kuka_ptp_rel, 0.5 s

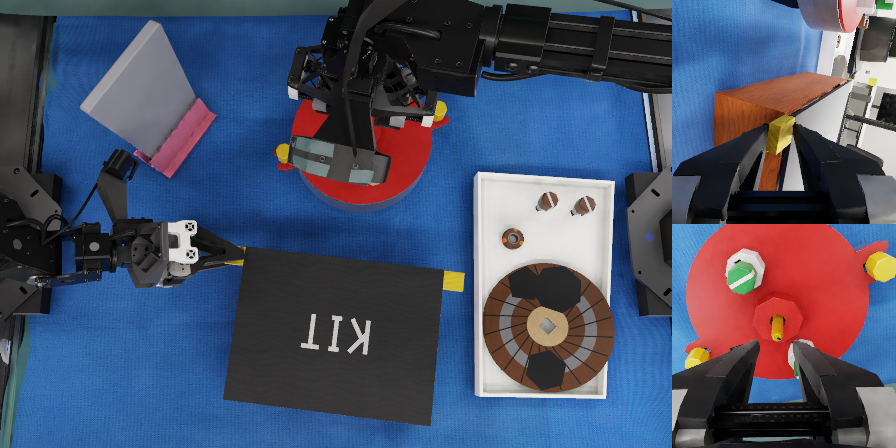R joints -15 24 -10 -1 77 -95, 126 -24 150, 0 -1 -100, 22 98 -1, 25. L joints -16 1 71 -29 -52 -81, -24 133 80, 10 -88 -47, 7 -47 88, 18. Camera -141 -7 792, 21 2 -98, 1 -100 -2

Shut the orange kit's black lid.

R: GRIP(24.9)
L: PTP_REL {A1 0.39, A2 -0.22, A3 0.00, A4 1.02, A5 0.47, A6 -0.18}
L: GRIP(25.9)
